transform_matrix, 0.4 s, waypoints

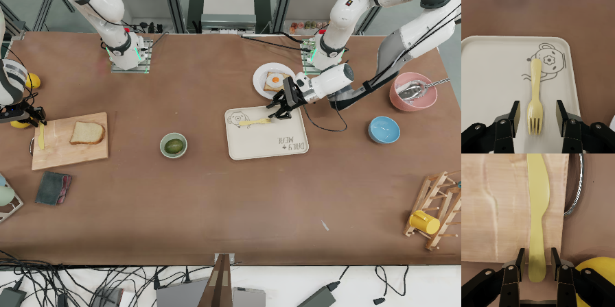R 385 -884 29, 17 4 -98, 24 -97 0, 38. L 356 202 94, 7 -72 -70, -99 -11 2, 46. Camera 884 8 1035, -33 1 -95, 0 100 1
right matrix: 0.957 0.237 0.170 0.385 0.233 -0.972 0.040 -0.884 0.175 0.001 -0.985 0.029; gripper: 0.038
left matrix: 0.091 -0.994 0.068 0.356 -0.690 -0.112 -0.715 0.202 0.718 0.018 -0.696 0.094; gripper: 0.046

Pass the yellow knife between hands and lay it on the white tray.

right matrix: 0.957 0.237 0.166 0.384 0.233 -0.972 0.042 -0.884 0.172 -0.001 -0.985 0.026
left matrix: 0.078 -0.994 0.073 0.360 -0.690 -0.107 -0.716 0.203 0.720 0.005 -0.694 0.098
